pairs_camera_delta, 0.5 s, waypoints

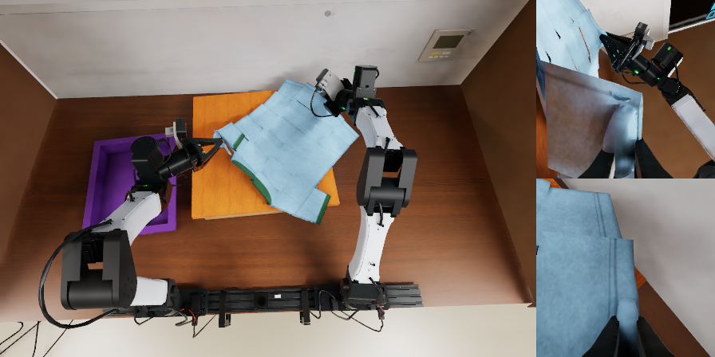R 185 -279 960, -43 -40 81, 62 -78 -5, 11. L -134 -95 786, 84 -46 29, 21 -23 -95, 12. Camera 918, -1 -42 -91

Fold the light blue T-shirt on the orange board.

R: position x=-22 y=-11 z=+28 rotation rx=-3.2 ry=+3.2 rz=-1.2 grip=-11 | L: position x=-33 y=-2 z=+59 rotation rx=-13.1 ry=-2.3 rz=-1.8 grip=-12
